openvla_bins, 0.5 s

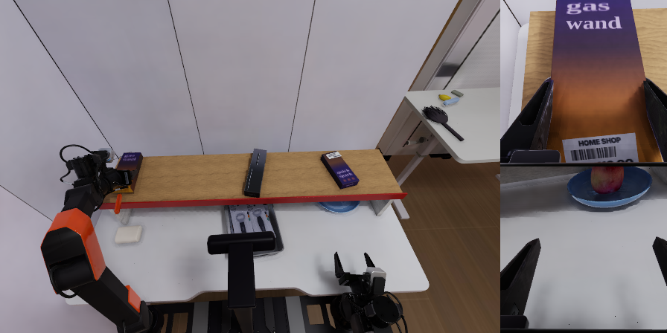R 320 282 725, 0 -70 71, 99 8 8, 93. L -451 19 830, -1 -25 97, 100 -3 1, 69. Camera 840, -1 -64 -77

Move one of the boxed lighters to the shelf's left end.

128 128 128 128 128 128 255 112 140 141 128 131 131 162
